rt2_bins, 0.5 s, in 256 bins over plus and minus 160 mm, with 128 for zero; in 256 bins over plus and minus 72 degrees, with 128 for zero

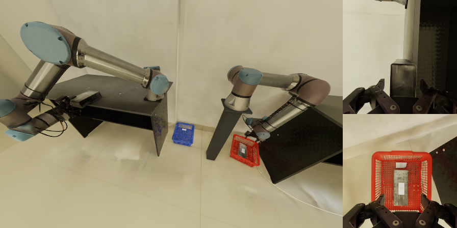R 161 -697 219, -1 1 -100, -35 -94 0, 88. L -228 791 750, 100 -1 1, 1 -1 -100, 88. Camera -665 20 1112, 76 17 -62, 21 -98 0

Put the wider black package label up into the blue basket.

0 128 128 128 128 128 128 0 128 128 129 128 128 127 225
